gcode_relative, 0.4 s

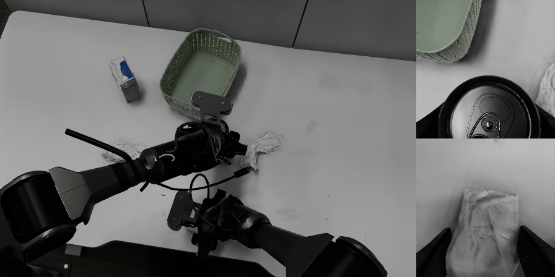R 176 -17 13, 3 25 -97, 99 -15 0, 53. L 356 -19 113, 49 -6 -87, -13 -99 -1, 56. Camera 35 -51 943, 35 5 -93, 15 -99 0

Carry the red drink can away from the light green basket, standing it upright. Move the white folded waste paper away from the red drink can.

T1 G91 G1 X-1.8 Y-3.3 Z42.2 A-0.1 B0.1 C0.0 S47.2
T2 G91 G1 X-2.8 Y-0.4 Z42.9 A-0.1 B0.0 C0.0 S50.5
